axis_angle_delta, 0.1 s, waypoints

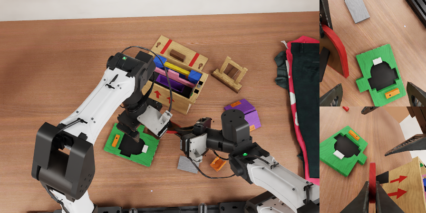R 237 -32 121, 35 85 -40, 78 -3 62, 7. L 244 67 137, -34 -18 -92, -76 63 15, 79. Camera 24 31 896, 36 -1 -93, -4 -100 0

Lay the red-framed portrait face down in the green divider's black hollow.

right position: -1.4 2.4 -0.5; rotation: -0.02 -0.80 0.59 16.5; gripper: 0.0
left position: 0.0 0.0 -0.1; rotation: 0.56 -0.78 0.29 0.2; gripper: 8.0
